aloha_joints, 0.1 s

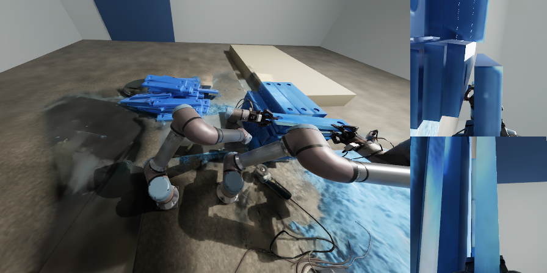R joints -14 -52 47 -11 -23 -73, 227 -863 403, 98 14 -11, 11 -2 99, 26. L joints 27 -52 82 -212 -135 83, 306 -518 404, -31 -95 1, 11 -2 99, 26. Camera -203 5 893, 63 -9 -77, -9 -99 4
[0.463, -0.903, 1.435, -3.695, -2.348, 1.455, 0.30, -0.246, -0.904, 0.829, -0.186, -0.408, -1.281, 0.30]

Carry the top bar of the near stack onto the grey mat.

[0.475, -0.938, 1.480, -3.720, -2.350, 1.395, 0.00, -0.243, -0.976, 0.900, -0.290, -0.427, -1.167, 0.01]
